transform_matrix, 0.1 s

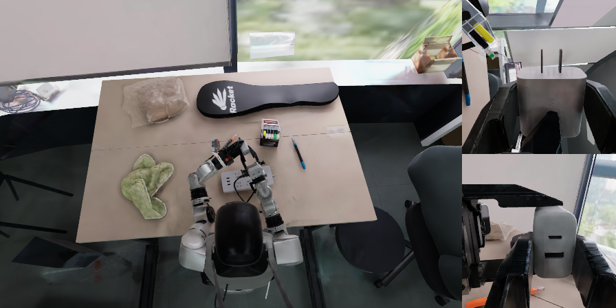R 365 -40 172, 89 37 26, 33 -93 18, 29. L 386 -30 175, 52 -84 17, -8 15 99, 48. Camera -29 13 1066, 39 0 -92, -4 -100 -2
right matrix: -0.305 0.334 0.892 0.365 0.070 -0.926 0.371 -0.040 0.950 0.176 0.259 0.172; gripper: 0.029
left matrix: 0.849 -0.078 0.522 0.386 0.528 0.148 -0.836 -0.030 -0.012 0.986 0.167 0.175; gripper: 0.048

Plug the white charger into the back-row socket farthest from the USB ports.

right matrix: -0.301 0.334 0.893 0.365 0.074 -0.926 0.371 -0.040 0.951 0.178 0.254 0.171; gripper: 0.000
left matrix: 0.852 -0.076 0.519 0.386 0.524 0.148 -0.839 -0.030 -0.013 0.986 0.166 0.175; gripper: 0.068
